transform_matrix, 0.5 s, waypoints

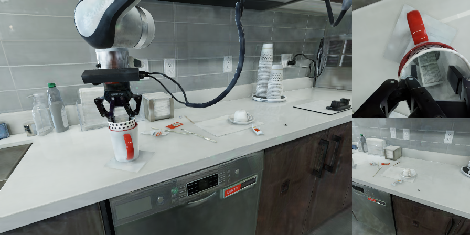R 602 349 117, -1 -1 -100, 30 95 -1, 47. Camera 41 398 310, 88 -36 -31, -39 -92 -4
matrix: -0.953 0.303 -0.006 0.602 0.303 0.953 -0.006 0.349 0.004 -0.007 -1.000 0.117; gripper: 0.047

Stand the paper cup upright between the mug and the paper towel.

matrix: -0.953 0.303 -0.007 0.602 0.303 0.953 -0.006 0.350 0.005 -0.008 -1.000 0.174; gripper: 0.048
